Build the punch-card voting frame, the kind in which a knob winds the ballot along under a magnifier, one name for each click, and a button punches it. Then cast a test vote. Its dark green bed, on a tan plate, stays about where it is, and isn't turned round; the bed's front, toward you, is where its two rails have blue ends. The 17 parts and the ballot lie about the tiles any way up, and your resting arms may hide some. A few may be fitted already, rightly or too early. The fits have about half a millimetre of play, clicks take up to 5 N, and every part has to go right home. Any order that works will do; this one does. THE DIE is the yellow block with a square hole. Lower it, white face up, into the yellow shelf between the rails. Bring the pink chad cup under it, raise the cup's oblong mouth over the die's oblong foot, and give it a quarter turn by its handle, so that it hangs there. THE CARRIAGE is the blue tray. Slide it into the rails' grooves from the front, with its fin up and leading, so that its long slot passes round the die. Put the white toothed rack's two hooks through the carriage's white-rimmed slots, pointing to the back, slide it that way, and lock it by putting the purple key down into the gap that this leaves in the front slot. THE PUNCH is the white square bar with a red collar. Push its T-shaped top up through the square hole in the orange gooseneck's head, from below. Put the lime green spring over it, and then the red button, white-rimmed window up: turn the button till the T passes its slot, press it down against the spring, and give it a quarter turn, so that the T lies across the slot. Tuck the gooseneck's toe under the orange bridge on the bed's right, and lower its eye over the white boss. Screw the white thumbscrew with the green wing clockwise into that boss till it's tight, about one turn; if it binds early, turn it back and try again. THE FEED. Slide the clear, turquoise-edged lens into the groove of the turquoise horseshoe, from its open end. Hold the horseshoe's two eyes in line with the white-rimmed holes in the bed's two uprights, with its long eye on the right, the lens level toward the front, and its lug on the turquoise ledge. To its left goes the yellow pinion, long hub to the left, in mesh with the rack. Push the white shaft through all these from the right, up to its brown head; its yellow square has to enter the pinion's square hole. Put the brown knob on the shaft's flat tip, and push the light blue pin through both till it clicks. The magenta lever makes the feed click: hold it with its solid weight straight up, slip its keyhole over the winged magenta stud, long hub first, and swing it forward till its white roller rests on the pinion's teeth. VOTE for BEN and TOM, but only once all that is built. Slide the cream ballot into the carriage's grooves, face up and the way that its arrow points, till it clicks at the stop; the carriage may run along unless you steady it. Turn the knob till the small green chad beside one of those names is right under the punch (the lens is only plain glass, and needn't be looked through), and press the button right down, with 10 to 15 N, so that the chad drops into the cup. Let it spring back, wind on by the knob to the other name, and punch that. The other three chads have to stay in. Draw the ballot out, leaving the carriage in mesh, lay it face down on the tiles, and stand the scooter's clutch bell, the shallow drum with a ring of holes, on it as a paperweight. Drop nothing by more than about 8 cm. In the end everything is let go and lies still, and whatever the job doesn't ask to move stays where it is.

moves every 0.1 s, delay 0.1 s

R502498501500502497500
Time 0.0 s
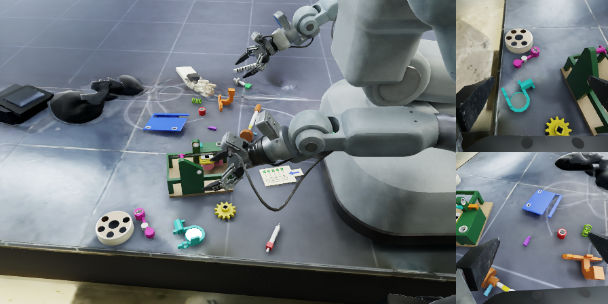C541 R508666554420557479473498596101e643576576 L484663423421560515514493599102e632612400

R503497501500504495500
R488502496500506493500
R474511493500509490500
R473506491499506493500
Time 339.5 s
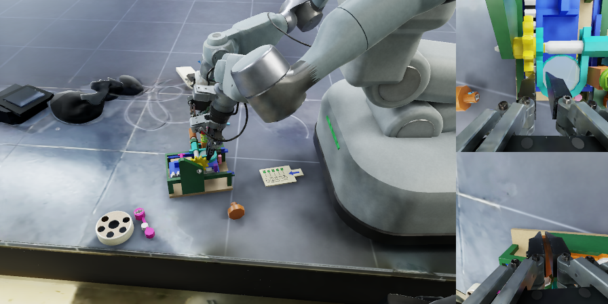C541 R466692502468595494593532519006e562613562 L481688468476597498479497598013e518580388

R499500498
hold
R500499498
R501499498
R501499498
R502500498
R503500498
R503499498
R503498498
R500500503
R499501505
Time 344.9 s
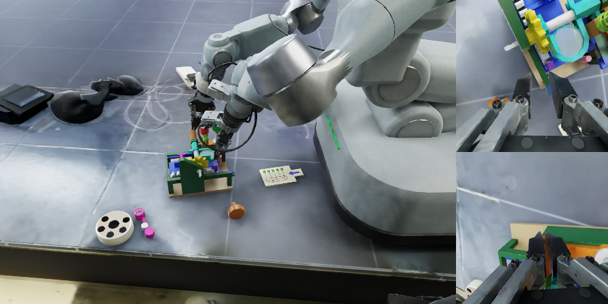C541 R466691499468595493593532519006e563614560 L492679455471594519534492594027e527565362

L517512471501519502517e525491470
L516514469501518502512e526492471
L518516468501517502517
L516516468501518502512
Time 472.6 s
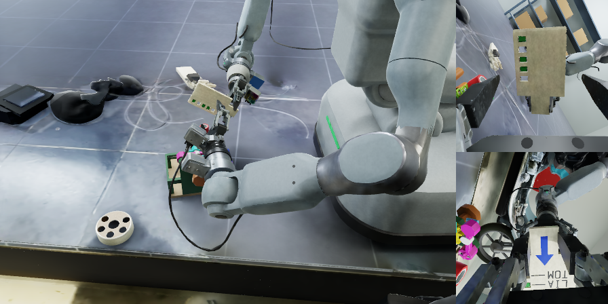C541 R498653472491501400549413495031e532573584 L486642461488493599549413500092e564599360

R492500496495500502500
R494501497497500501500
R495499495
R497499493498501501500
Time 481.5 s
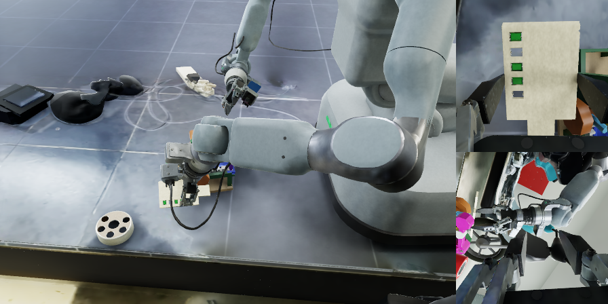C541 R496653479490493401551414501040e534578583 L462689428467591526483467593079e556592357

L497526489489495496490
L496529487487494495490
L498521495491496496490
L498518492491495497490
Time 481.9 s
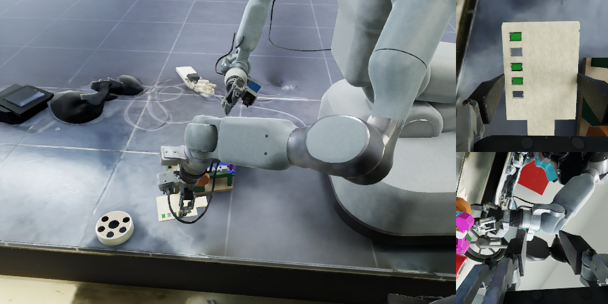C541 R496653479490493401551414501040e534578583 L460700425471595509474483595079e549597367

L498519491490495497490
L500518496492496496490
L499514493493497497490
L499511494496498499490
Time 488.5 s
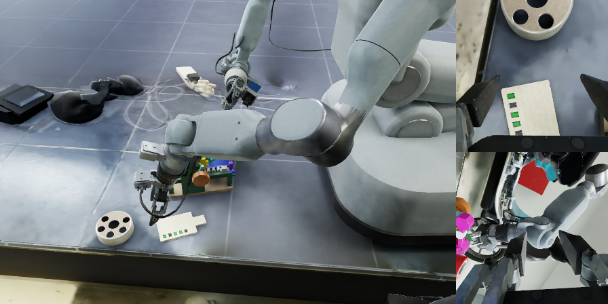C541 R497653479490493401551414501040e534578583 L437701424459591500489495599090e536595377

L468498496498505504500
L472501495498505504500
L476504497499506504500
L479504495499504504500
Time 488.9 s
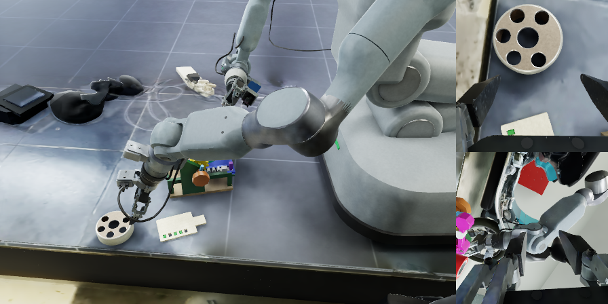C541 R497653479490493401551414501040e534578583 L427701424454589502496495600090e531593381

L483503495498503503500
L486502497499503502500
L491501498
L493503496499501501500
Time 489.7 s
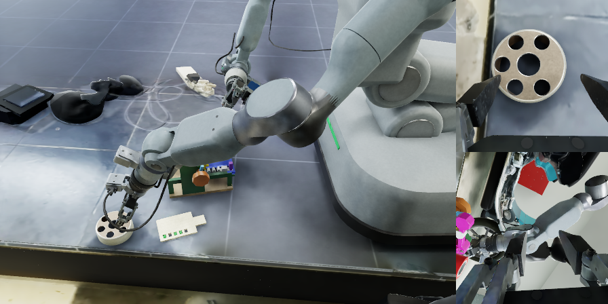C541 R497653479490493401551414501040e534578583 L420703423450586504503497600090e528593386

L494505498499502501500
L496502498
L499501497
hold
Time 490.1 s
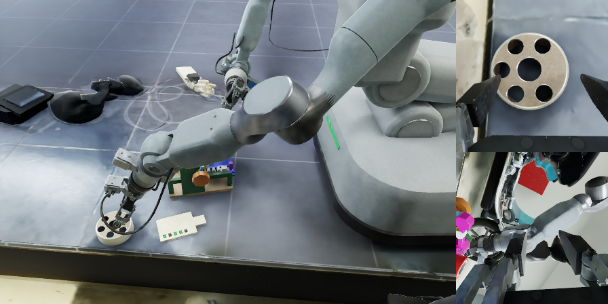C541 R497653479490493401551414501040e534578583 L419705422449586504504497600090e527593389

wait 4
L497505500500499500500
L494509500
L496508499
L496506495
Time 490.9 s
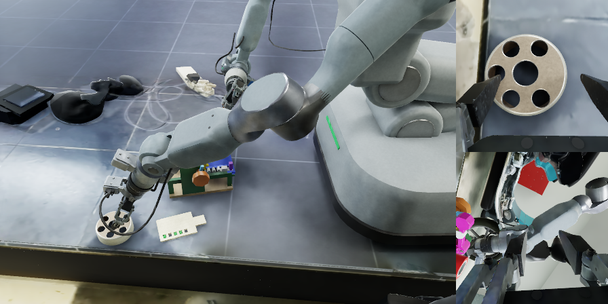C541 R497653479490493401551414501040e534578583 L417707423449586504504497600090e525594393

L496506496
L496507499
L497507498
L498505497
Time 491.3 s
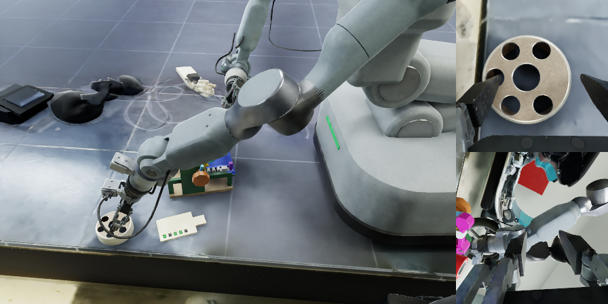C541 R497653479490493401551414501040e534578583 L415709423449586504504497600090e524594397

L497504496
L497505498
L498503498500499500460
L500501497500499500460
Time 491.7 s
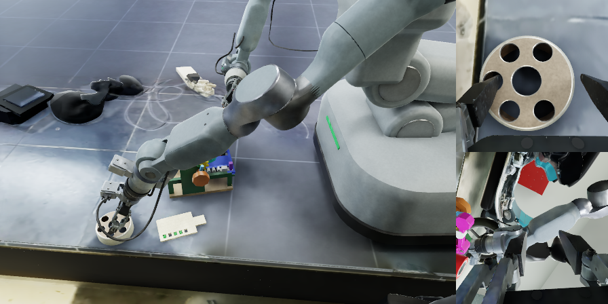C541 R497653479490493401551414501040e534578583 L414711422449586504503498600081e523595401

L501501499500500500460
L500500500500500500460
L500500500500500500460
L501501499
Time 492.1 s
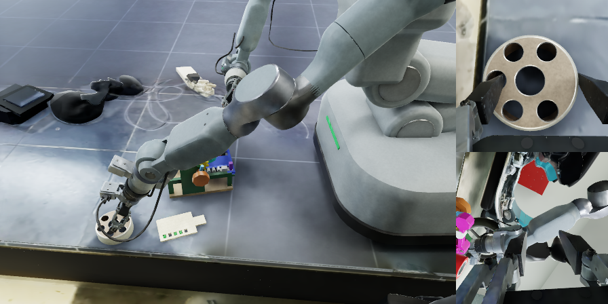C541 R497653479490493401551414501040e534578583 L415711422449586504504498600081e524594396

L501501499
L500500500
hold
L505492500500501500490
L509484500500503500490
L518481505501505500490
L527483515502507501490
L528488517502507501490
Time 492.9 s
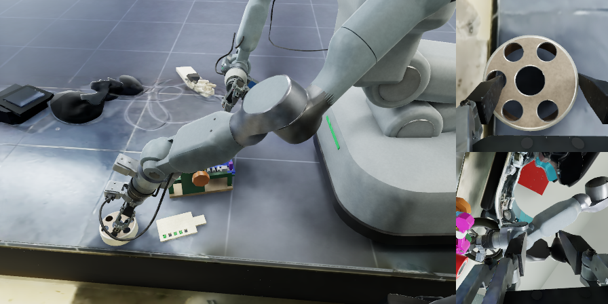C541 R497653479490493401551414501040e534578583 L423706420450586505508499600081e529593385

L529491514502506500490
L531491511501505501490
L529494508501504501490
L531496511501505500490
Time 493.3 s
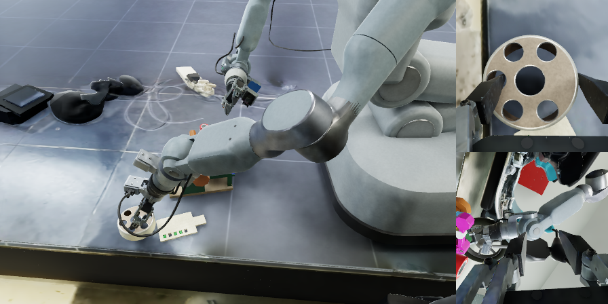C541 R497653479490493401551414501040e534578583 L436705422450586509515498599081e536592373

L531494510501505501490
L529496508501504501490e520503483
L527498508501504500490e519504487
L522497509501503500490
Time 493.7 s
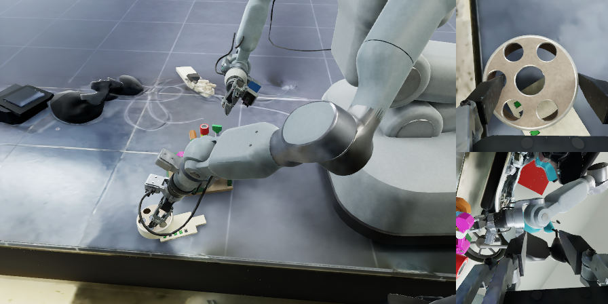C541 R497653479490493401551414501040e534578583 L449705424451586512521498598081e543592366

L517496505500503501490
L513496505501503501490
L512497504
L506497504
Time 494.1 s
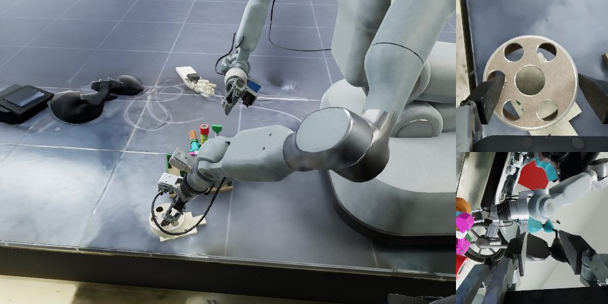C541 R497653479490493401551414501040e534578583 L456704425451586514524498597081e547592362

L503499505500502501490
L503500503500503501490
L504501502
L504501502500502501490
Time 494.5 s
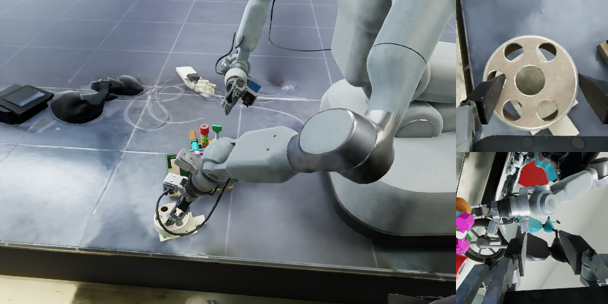C541 R497653479490493401551414501040e534578583 L459706425452586515526498596081e549591361

L503501504500503501490
L504501503
hold
L498497501
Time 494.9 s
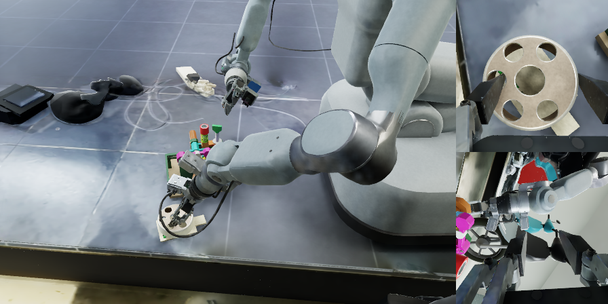C541 R497653479490493401551414501040e534578583 L461707425452586516529498596081e549591361

L497497503
L496497502
L496497502
L497497502
L498498501
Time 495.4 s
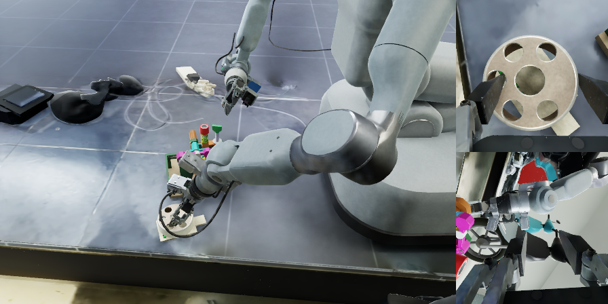C541 R497653479490493401551414501040e534578583 L460706426452586516529498596081e549591361

L499499501
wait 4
L500503500
L500506500
L501509499
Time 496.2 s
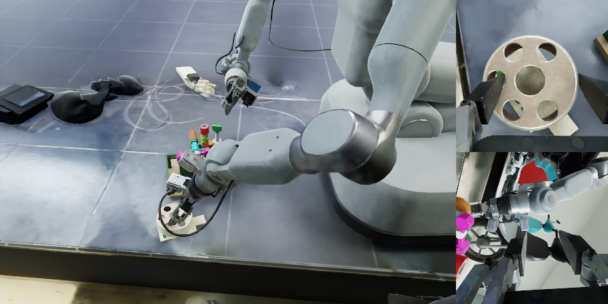C541 R497653479490493401551414501040e534578583 L459707427451586517529498596081e549592361

L502508497
L503507498
L503506499
L503506499
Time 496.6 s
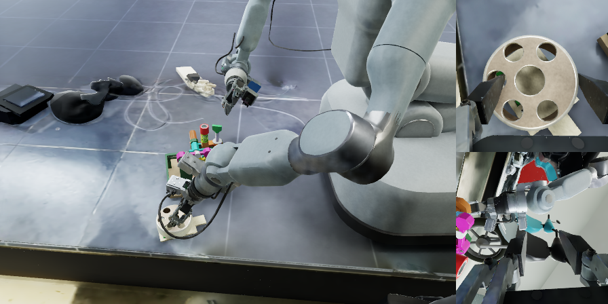C541 R497653479490493401551414501040e534578583 L459708426451586516529498596081e549593362

L503506498
L502505498
L503504499
L503503499
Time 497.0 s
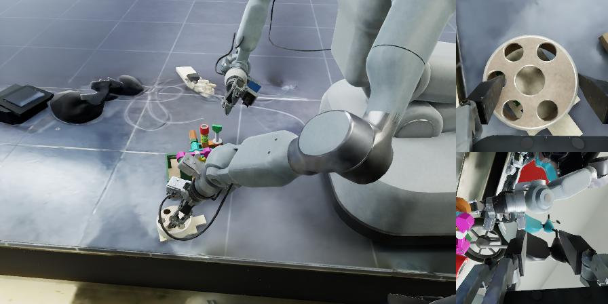C541 R497653479490493401551414501040e534578583 L459709426451586516529498596081e549593363

L503503499
L503503499
L502502499
hold
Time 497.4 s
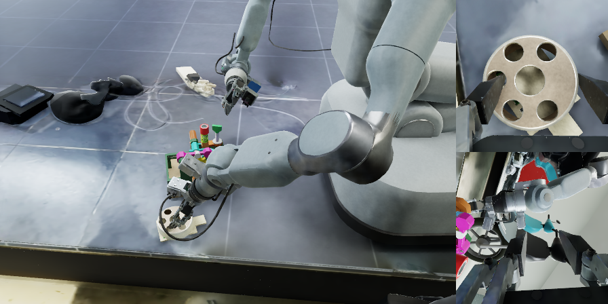C541 R497653479490493401551414501040e534578583 L460710426451586516529498596081e549593363

hold
hold
L500500500500500500514
L500500500500500500508
L500500500500500500506
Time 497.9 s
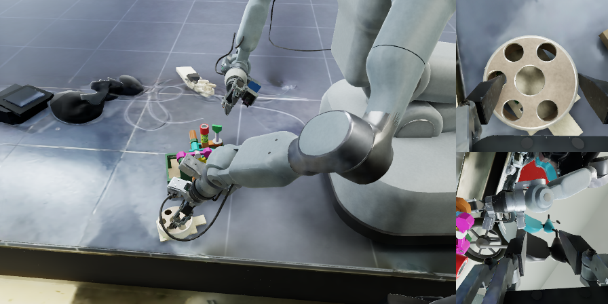C541 R497653479490493401551414501040e534578583 L460710426451586516529498596089e549593363

hold
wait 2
L504496499
L506491498
L509483496
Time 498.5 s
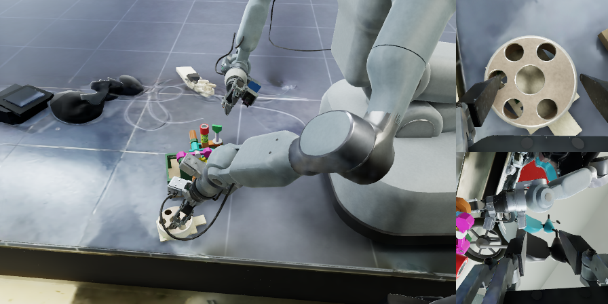C541 R497653479490493401551414501040e534578583 L461707425451586516529498596089e550591360

L511477496
L509469494
L506463494
L503460492
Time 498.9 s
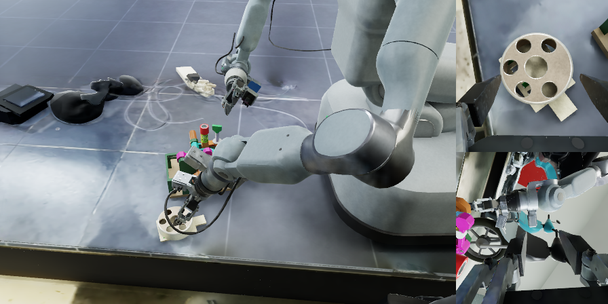C541 R497653479490493401551414501040e534578583 L465697421452586516529499596089e554585354

L504461493
L504461492
L504461492e515482483
L504461492e515482484
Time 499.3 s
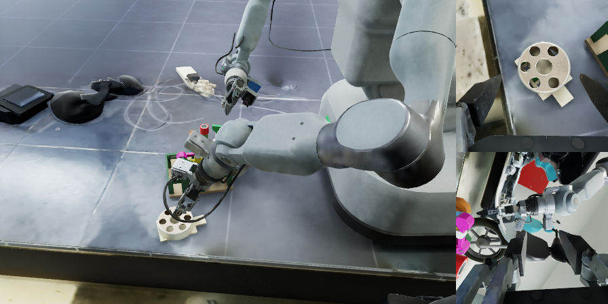C541 R497653479490493401551414501040e534578583 L466681417452586516529499596089e558577346

L505462492
L503477496
L499491501
L501500502
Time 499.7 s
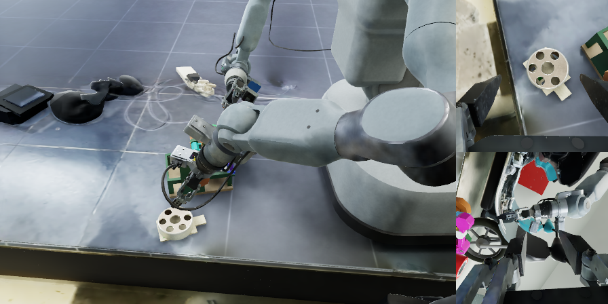C541 R497653479490493401551414501040e534578583 L468672415451586516529498596089e562572342

hold
hold
hold
hold
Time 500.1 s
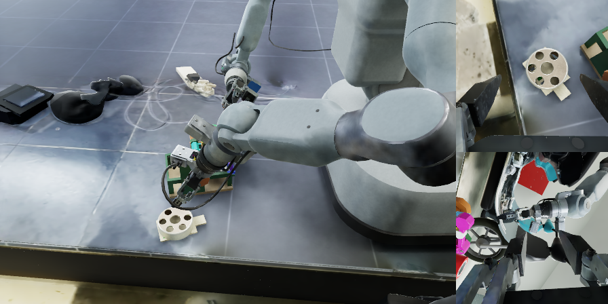C541 R497653479490493401551414501040e534578583 L468672415451586516529498596089e562572342

hold
hold
hold
hold
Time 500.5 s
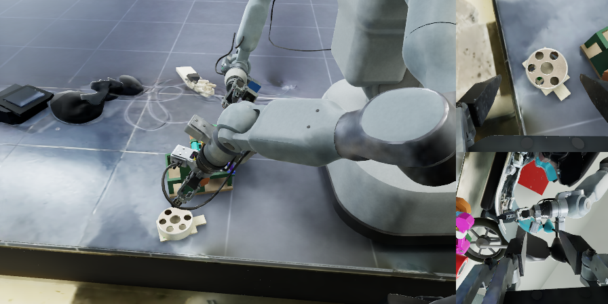C541 R497653479490493401551414501040e534578583 L468672415451586516529498596089e562572342

hold
hold
hold
hold
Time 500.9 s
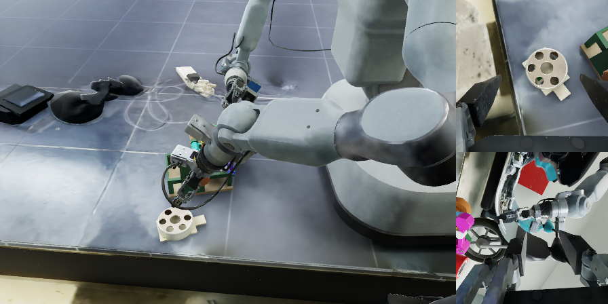C541 R497653479490493401551414501040e534578583 L468672415451586516529498596089e562572342

done
